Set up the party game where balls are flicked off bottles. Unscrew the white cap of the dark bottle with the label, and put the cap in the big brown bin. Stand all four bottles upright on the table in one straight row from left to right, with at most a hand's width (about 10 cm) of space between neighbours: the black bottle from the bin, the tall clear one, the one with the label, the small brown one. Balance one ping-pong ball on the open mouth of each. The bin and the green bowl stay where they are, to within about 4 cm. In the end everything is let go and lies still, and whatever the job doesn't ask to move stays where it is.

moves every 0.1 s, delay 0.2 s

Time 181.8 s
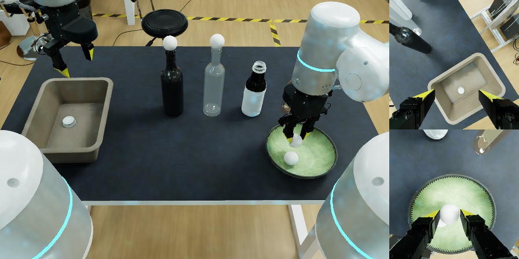C549 R577680398500600499594500534039e654580308 L426636421500600500450500413081e360590321

R500498500
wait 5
R501488515500501499500e496490512
R497457549501504497500e485465541
R479420587503506497500e466441571
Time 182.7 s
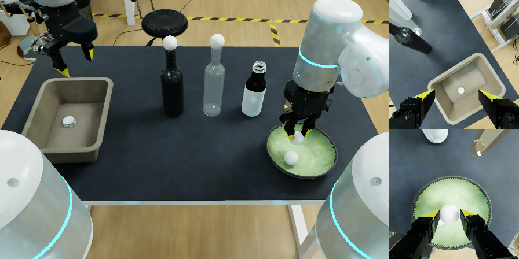C549 R577678399500600499594500534039e652574314 L426636421500600500450500413081e360590321

R449401602503504499500e448434587
R426410587502502501500e439445583
R434442555501500502500e452467558
R465477524e477488527
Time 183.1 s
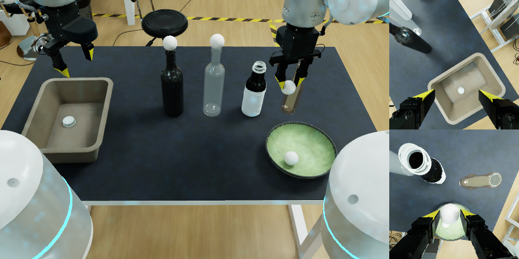C549 R563644431501600499597499525039e640556334 L426636421500600500450500413081e360590321

R492496507
R501501502
hold
hold
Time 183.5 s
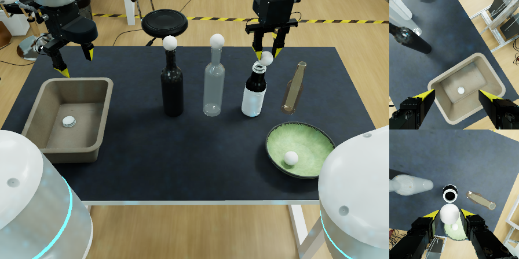C549 R554638437500600500596500527039e631550345 L426636421500600500450500413081e360590321

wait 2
R499503504
R498504508
R497505511
R497506512
R497507510
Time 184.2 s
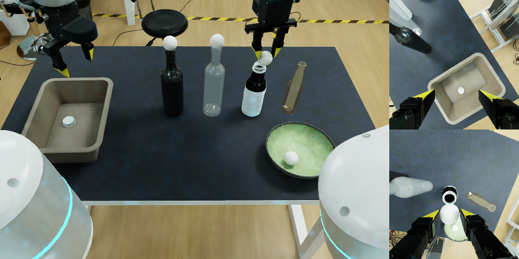C549 R553639440500600499596500526039e630551347 L426636421500600500450500413081e360590321

R497507509
R498507506
R499507503
R500508501
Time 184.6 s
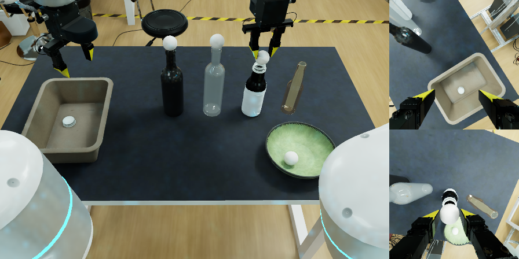C549 R552642443500600499597500526039e629552350 L426636421500600500450500413081e360590321

R500508501
R500505501
hold
R500500501501500500514
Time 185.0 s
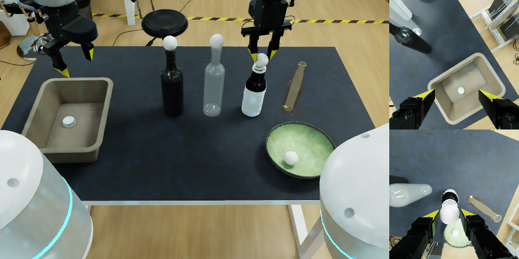C549 R552644443500600499596500526039e628553350 L426636421500600500450500413081e360590321

R500500501501500500514
R500500499500500500509
hold
hold
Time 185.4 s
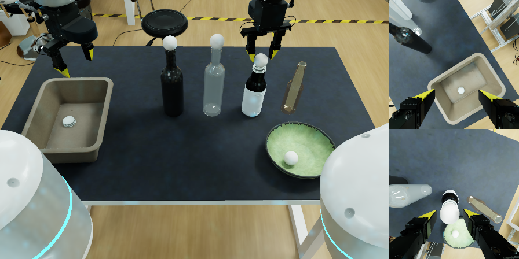C549 R552645443500600500596500526052e628553350 L426636421500600500450500413081e360590321

hold
R500494500
R500488500
R499488501
R499487501
R500485501
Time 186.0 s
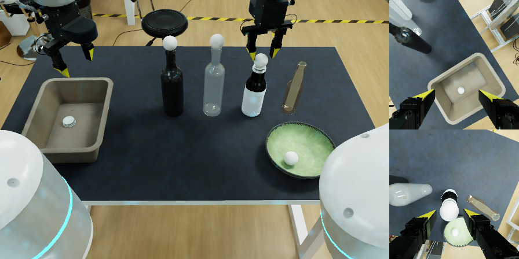C549 R552642443500600500597500526052e628552350 L426636421500600500450500413081e360590321

R499486502
R499486502
R500485500
R500487501
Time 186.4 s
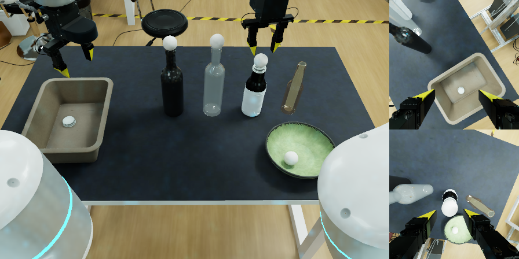C549 R552638443501600499597500526052e628550349 L426636421500600500450500413081e360590321

R500492502
R500497501
hold
hold
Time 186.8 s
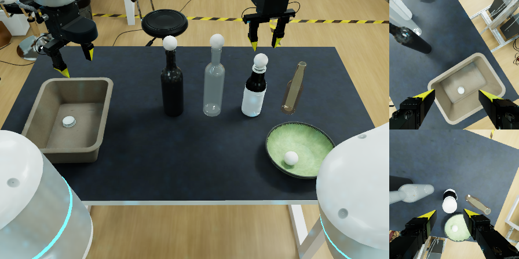C549 R552635443500600500597500526052e628548347 L426636421500600500450500413081e360590321

R511504489501505499500e505492487
R531515467502515496500e514477463
R539519457501517495500e515474455
R526513470499508497500e509485472
R509505489
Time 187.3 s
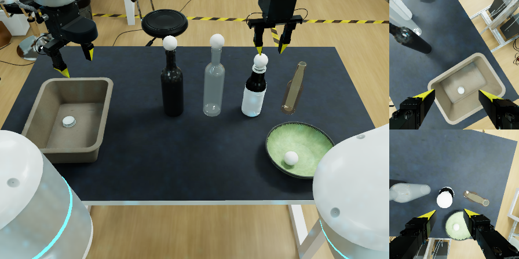C549 R560638434504600502599496510052e630544341 L426636421500600500450500413081e360590321

R500501499
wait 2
R503508496501501500500e502500497
R512527485501506499500e506499489
R525550466500512498500e510498480
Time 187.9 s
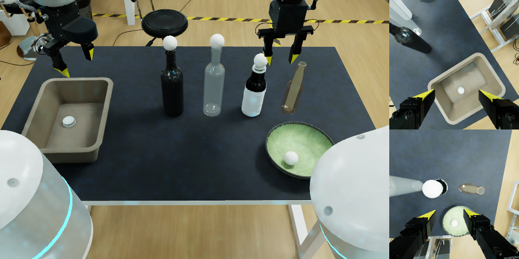C549 R562639432504600502600496508052e633541334 L426636421500600500450500413081e360590321

R532567446499515498500e513498472
R532573428498517500500e514497466
R525569417496518502500e513497464
R517559415495517503500e511497466
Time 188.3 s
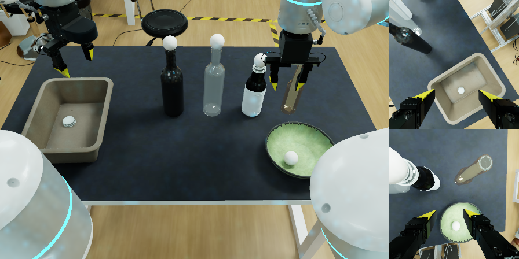C549 R571661416505600505599496486052e636541326 L426636421500600500450500413081e360590321

R508543427496514504500e508498472
R503526449497509503500e505498480
R503511476498503501500e502499491
R502502494
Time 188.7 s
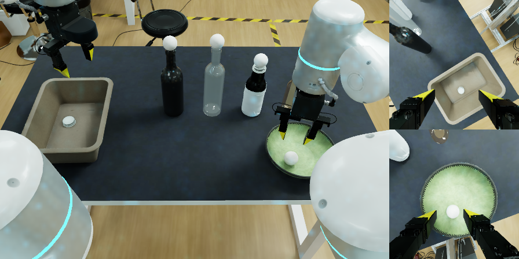C549 R574679390500600500594500466052e639540316 L426636421500600500450500413081e360590321

hold
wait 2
R500506501
R500512501
R500511499
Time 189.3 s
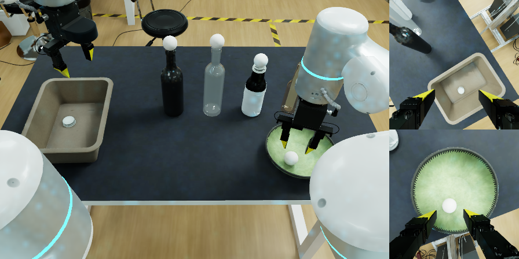C549 R574680388500600500594500466052e640540315 L426636421500600500450500413081e360590321

R500511499
R500513500
R500510499
R501511499
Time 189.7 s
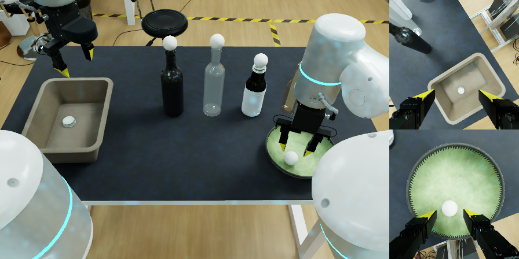C549 R574685388500600500594500466052e640542317 L426636421500600500450500413081e360590321

R501513501
R500511499
R500507500
R500506500
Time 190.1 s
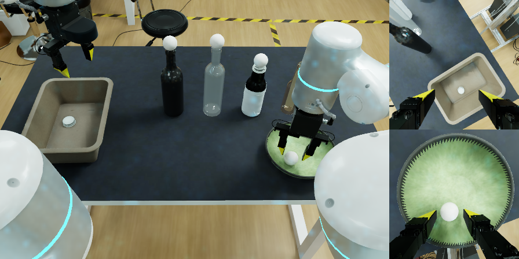C549 R574688388500600500594500466052e641545320 L426636421500600500450500413081e360590321

R500505500500501500480
R500503500500501500480
R500501500500500500490
R500501500500500500494
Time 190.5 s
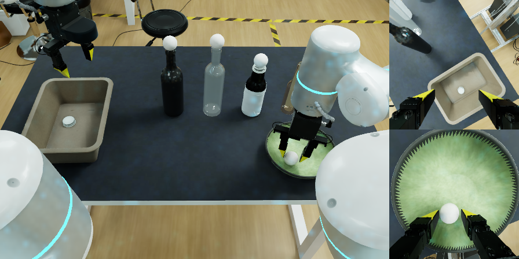C549 R574690388500600500594500466039e641546320 L426636421500600500450500413081e360590321

R500501500500500500494
R500501500500500500494
R500495500500500500504
R501489500
R500485500
R499485501
R499485501
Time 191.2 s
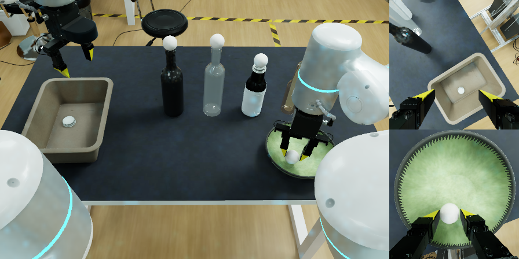C549 R575687388500600499594500465039e641544319 L426636421500600500450500413081e360590321

R500484501
R500484500
R499484500
R499490500
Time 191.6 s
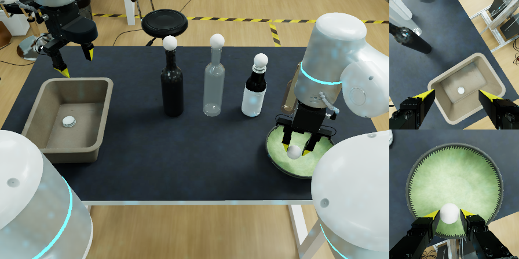C549 R575681388500600499594500465039e640541316 L426636421500600500450500413081e360590321

R499496501
hold
hold
R506493512500501498500e496495504
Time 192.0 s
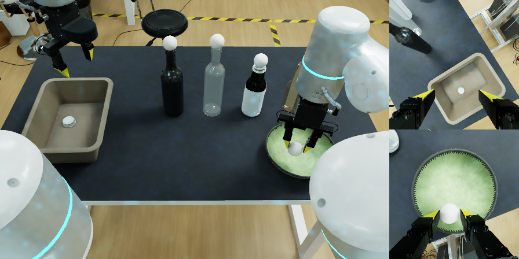C549 R575679388500600500594500465039e638538315 L426636421500600500450500413081e360590321

R520475544500505496500e487486513
R530448584500509495500e476477525
R526423610502511497500e467472533
R507408613504509501500e463473535
R491412594505506503500e466479530
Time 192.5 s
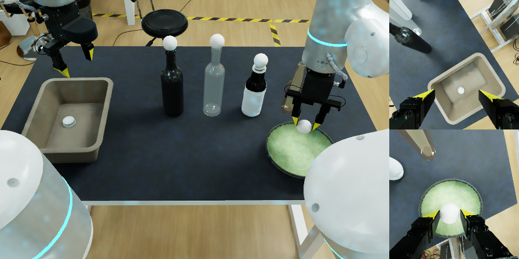C549 R584662412504600496589495455039e632532321 L426636421500600500450500413081e360590321

R486439561504503503500e477487521
R491473527e490495510
R498495507
R499500500
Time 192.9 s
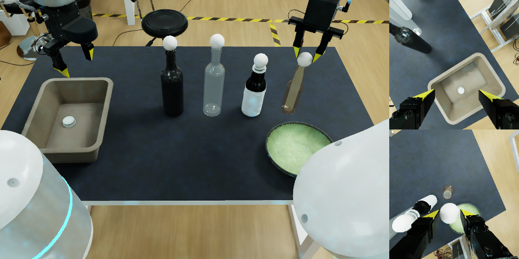C549 R581637438500600500587500450039e622525330 L426636421500600500450500413081e360590321

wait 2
R502502505
R505505510
R504505507
R505506507
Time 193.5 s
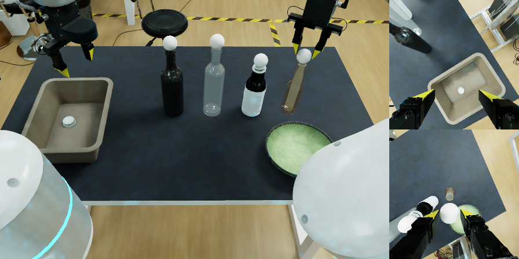C549 R582637440500600500587500451039e622526332 L426636421500600500450500413081e360590321

R506506510
R505508508
R503509505
R502510502
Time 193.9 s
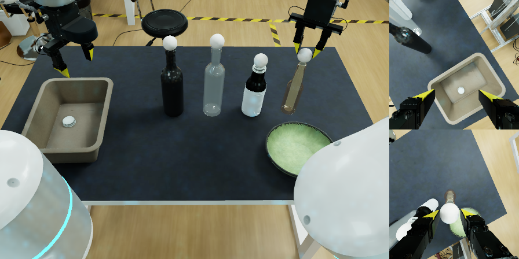C549 R583640443500600500587500450039e622528334 L426636421500600500450500413081e360590321

R501510501
R501507500
R501503500
R501501500500500500514
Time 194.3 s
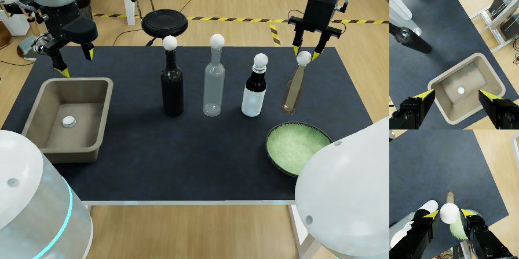C549 R583643443500600500587500450039e622529336 L426636421500600500450500413081e360590321

R501501500500500500514
R501501500500500499509
hold
hold
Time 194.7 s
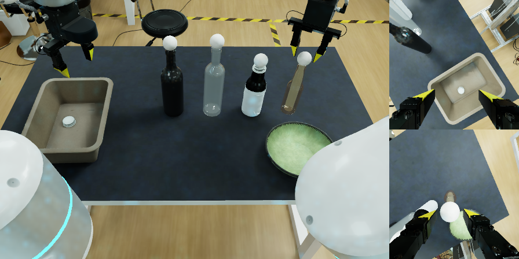C549 R584643443500600499587500450052e622529336 L426636421500600500450500413081e360590321

hold
R500494500500500500529
R500488500500500500529
R500487501500500500516
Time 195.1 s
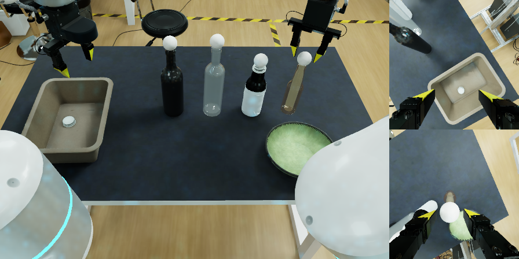C549 R584643443500600499587499450065e622529336 L426636421500600500450500413081e360590321

R500486502
R499485501
R499487501
R500486501
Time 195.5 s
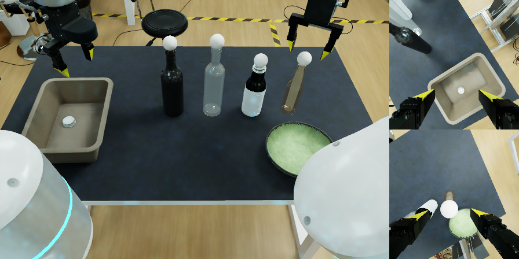C549 R584638443501600499587499450081e621527335 L426636421500600500450500413081e360590321

R500485500
R499486501
R499492501
R500497500
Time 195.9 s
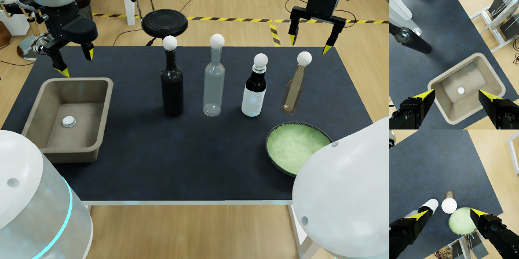C549 R584633444501600499587499450081e620526334 L426636421500600500450500413081e360590321

hold
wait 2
R510492488e506496485
R533479462e515488452
R550469440e519484426
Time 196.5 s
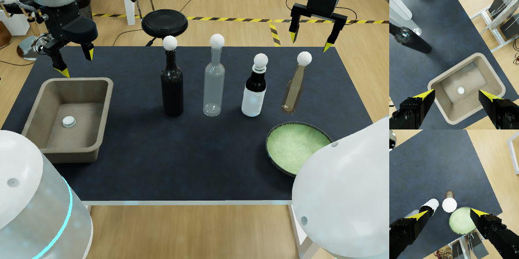C549 R585632442500600499587499451081e621524328 L426636421500600500450500413081e360590321

R544473446e515487431
R523487471e507494463
R505498490
R500502497
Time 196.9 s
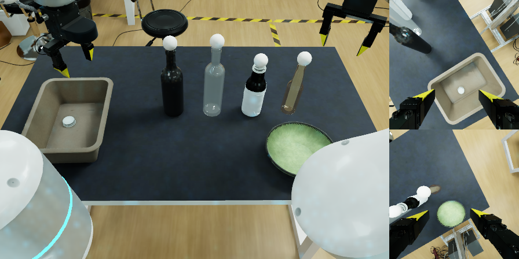C549 R599622424500600500587500450081e625520311 L426636421500600500450500413081e360590321

R500502498
hold
hold
hold
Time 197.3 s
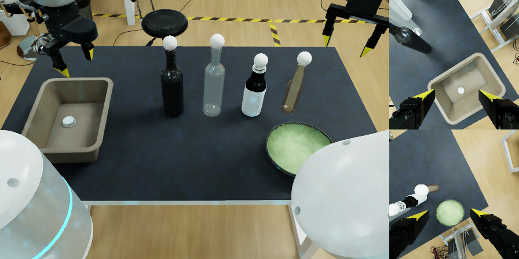C549 R599623424500600500587500451081e626520309 L426636421500600500450500413081e360590321

hold
hold
hold
hold
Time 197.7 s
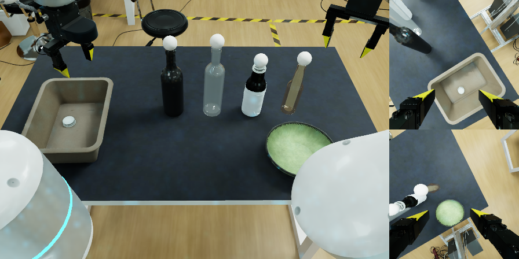C549 R599623424500600499587499450081e626520309 L426636421500600500450500413081e360590321

hold
hold
hold
hold
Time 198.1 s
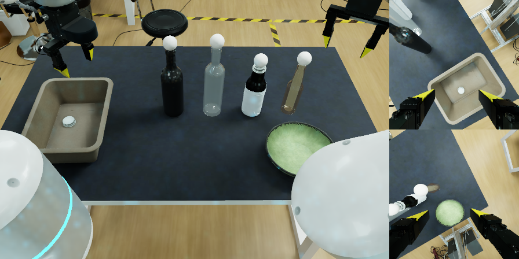C549 R599623424500600499587499450081e626520309 L426636421500600500450500413081e360590321

hold
hold
hold
hold
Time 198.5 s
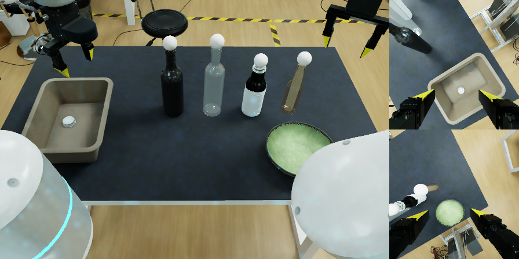C549 R599623424500600499587499450081e626520309 L426636421500600500450500413081e360590321

done
